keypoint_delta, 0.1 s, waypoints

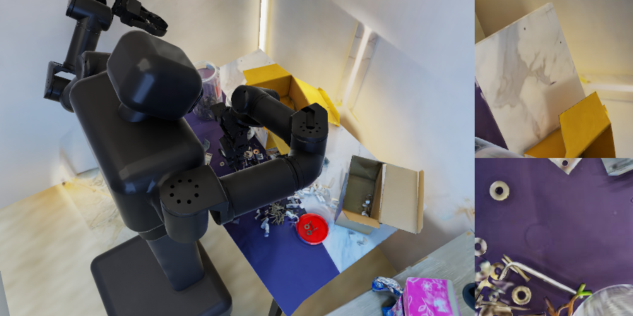R -20 1069 689, -2 100 3, 90 1 45, 6. L -267 850 1110, 81 59 -1, 1 -3 -100, 26. Camera 1097, -1 83 55, 100 1 0

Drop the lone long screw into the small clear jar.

R513465509506501500497501496 L500500500500500504500500495
